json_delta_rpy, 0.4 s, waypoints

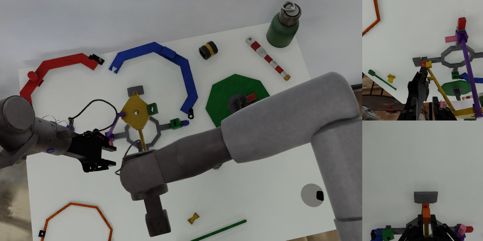R 351 75 52, 27 0 -96, 1 100 0, 13. L 365 148 160, -12 -50 -86, 98 -17 -3, 26. Camera 156 33 960, 31 -6 -95, -21 -98 0

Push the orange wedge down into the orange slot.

{"right": {"position": {"x": 0.2, "y": 0.1, "z": -0.3}, "grip": 0.39}, "left": {"position": {"x": 0.0, "y": -0.2, "z": 0.1}, "grip": 0.39}}
